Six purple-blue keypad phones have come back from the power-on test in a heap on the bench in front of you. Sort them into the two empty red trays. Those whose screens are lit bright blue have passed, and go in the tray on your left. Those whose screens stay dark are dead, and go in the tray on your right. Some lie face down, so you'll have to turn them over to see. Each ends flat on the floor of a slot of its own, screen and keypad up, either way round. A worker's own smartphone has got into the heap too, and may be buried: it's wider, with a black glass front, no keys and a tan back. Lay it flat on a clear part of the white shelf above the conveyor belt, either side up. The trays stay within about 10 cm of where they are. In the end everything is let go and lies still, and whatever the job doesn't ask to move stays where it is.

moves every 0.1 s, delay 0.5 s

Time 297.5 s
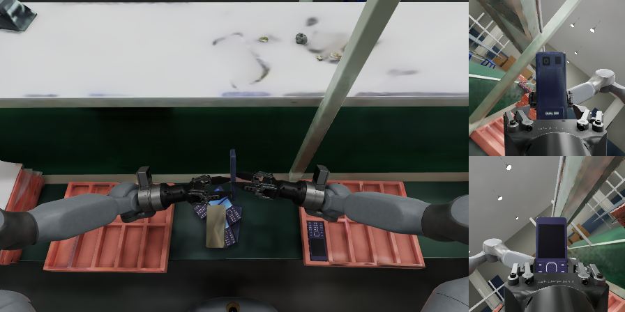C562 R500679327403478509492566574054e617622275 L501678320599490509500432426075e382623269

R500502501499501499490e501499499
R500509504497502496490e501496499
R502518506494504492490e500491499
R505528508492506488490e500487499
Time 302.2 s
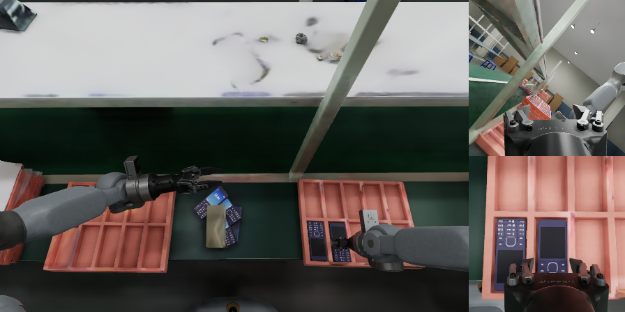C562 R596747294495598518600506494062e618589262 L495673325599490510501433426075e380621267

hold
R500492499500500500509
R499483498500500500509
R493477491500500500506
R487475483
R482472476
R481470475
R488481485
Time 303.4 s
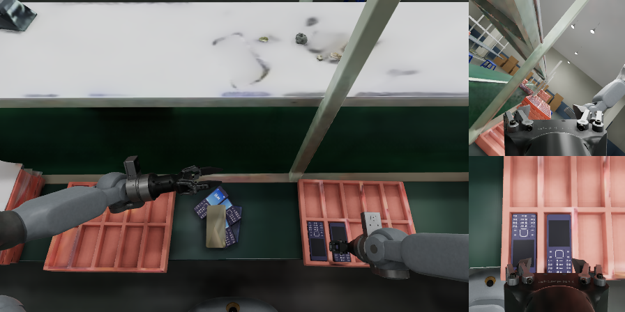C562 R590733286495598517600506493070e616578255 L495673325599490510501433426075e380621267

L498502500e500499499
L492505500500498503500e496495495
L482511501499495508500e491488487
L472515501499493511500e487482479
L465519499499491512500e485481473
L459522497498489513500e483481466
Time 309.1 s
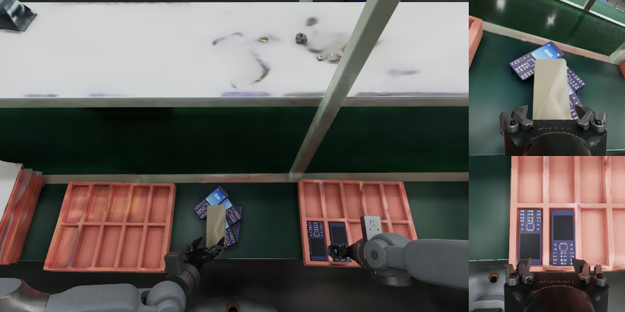C562 R589732285495598517600507494070e615575252 L486746301532569565592461496085e375662244

L501502505
L501502506
L501502506
L502501505
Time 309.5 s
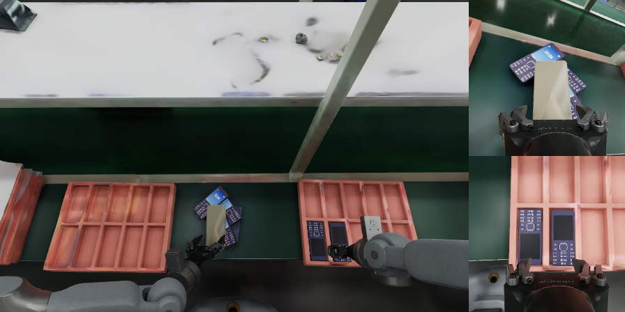C562 R589732285495598517600507494070e615575252 L486747303532569565592461496085e376662245

L501502505
L502503504
L501503505
L502502505
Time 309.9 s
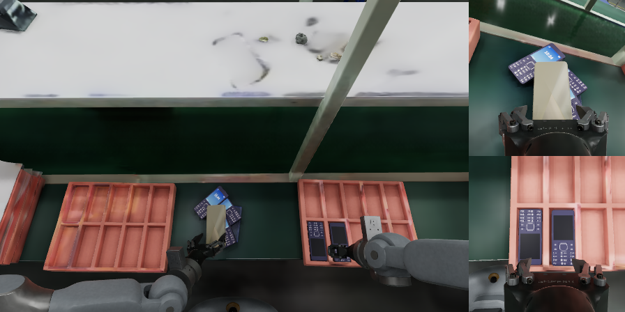C562 R589732285495598517600507494070e615575252 L487748305532569565592461496085e376663245

L501502505
L502502504
L501502503500499500460
L501500502500499500460
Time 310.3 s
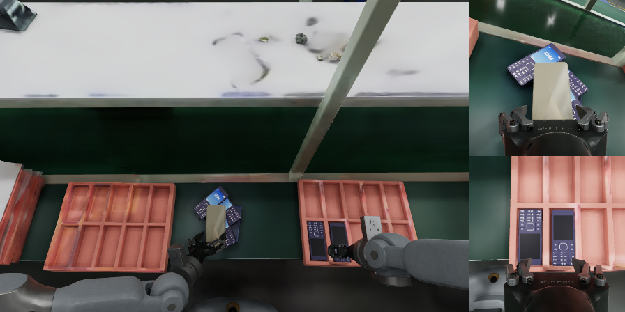C562 R589732285495598517600507494070e615575252 L487749306532569565592461496085e377664246

L500500501500500499460
L500500500500500499460
L500500500500500500460
L500500500500500500460
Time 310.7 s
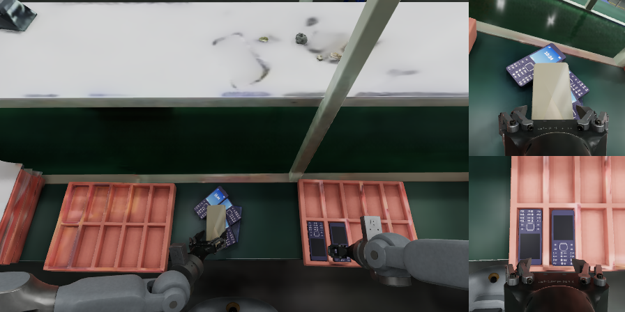C562 R589732285495598517600507494070e615575252 L488750307532569565592461496072e378664247

hold
hold
hold
hold
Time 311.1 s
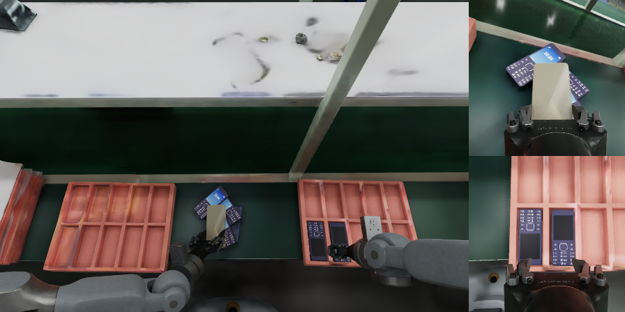C562 R589732285495598517600507494070e615575252 L488750307532568565592460496068e378664247

L496478501500501501490
L491456501
L491441508501504501490
L491442508501507502490
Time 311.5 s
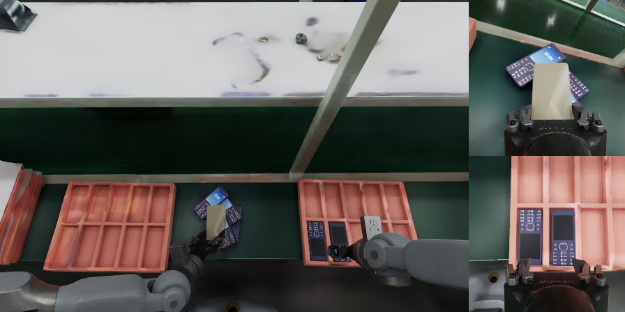C562 R589732285495598517600507494070e615575252 L488750307532568565592460496068e377663247

L487442514502508503490
L486444514501509503490
L485444517502509504490
L483445518502509504490
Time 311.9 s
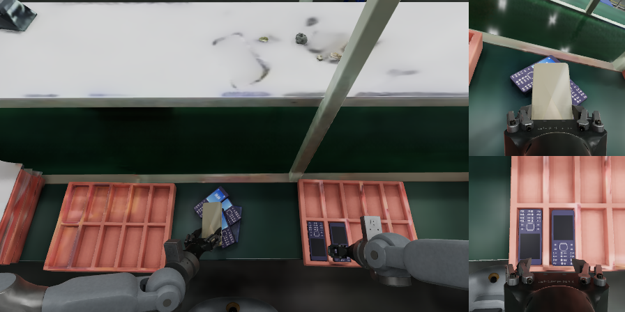C562 R589732285495598517600507494070e615575252 L484738308532571563593463495068e373656244

L484446518502510504490
L482446519502509505490
L481446519502508505490
L480446520502508505490
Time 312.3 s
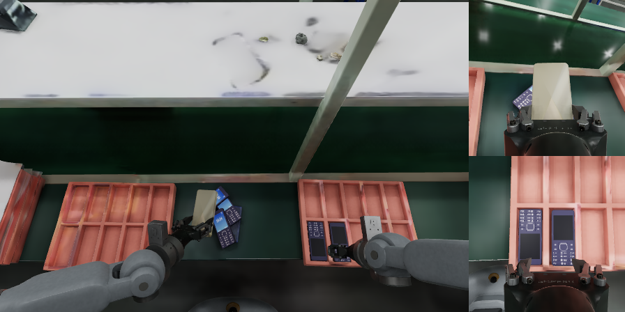C562 R589732285495598517600507494070e615575252 L477715313536573558593469481068e365640236

L480447520502509505490
L480446521502508504490
L476446521502507504490
L482465512500505504490e505424494
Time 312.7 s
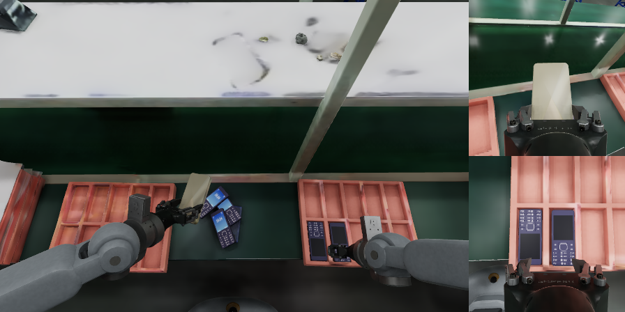C562 R589732285495598517600507494070e615575252 L471697318539575553592474469068e362632231

L473452516500507506490e516395486
L462439521501508507490e533366476
L458447520501504507490e533381472
L443437526502502508490e539389464
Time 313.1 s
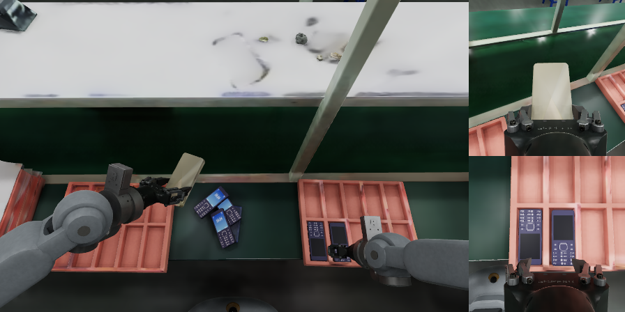C562 R589732285495598517600507494070e615575252 L468680323542576549588479457068e363620230

L450451522503499506490e533423468
L463455523504500505490
L480462512499507505490
L477446521502508505490e543449497
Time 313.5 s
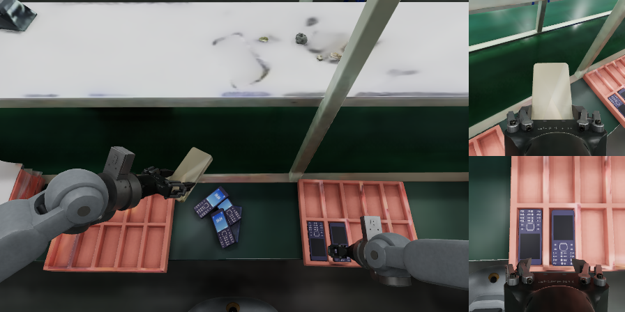C562 R589732285495598517600507494070e615575252 L467668325545579542582482446068e369595229

L474446522502507506490
L473448521502507506490
L477447521502507505490e530476510
L478446521502508505490e534476514
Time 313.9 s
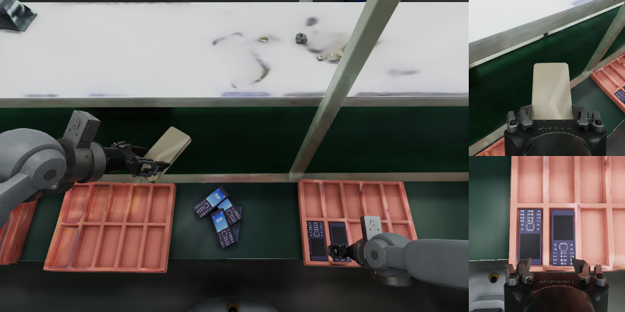C562 R589732285495598517600507494070e615575252 L456652331543581540580488441068e380572223

L476447521501508505490
L483467516501503503490
L492485510e508496503
L499498502
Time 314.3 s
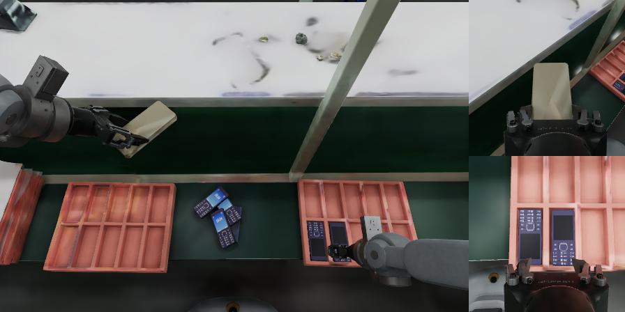C562 R589732285495598517600507494070e615575252 L448632337542584536572494431068e393558224

hold
hold
hold
hold
